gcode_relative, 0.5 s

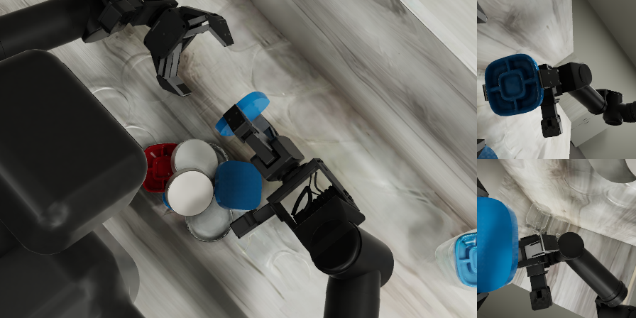R 312 -1 197, 9 99 -9, -36 12 93, 89. L 319 69 202, -1 -100 -1, -82 1 -57, 107. Camera 145 -180 1201, 11 12 -99, 74 -68 0

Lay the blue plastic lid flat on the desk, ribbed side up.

T1 G91 G1 X8.3 Y2.6 Z5.8 A2.0 B-4.6 C2.3 S75.0
T2 G91 G1 X3.5 Y-20.0 Z1.6 A0.0 B2.4 C0.3 S106.6
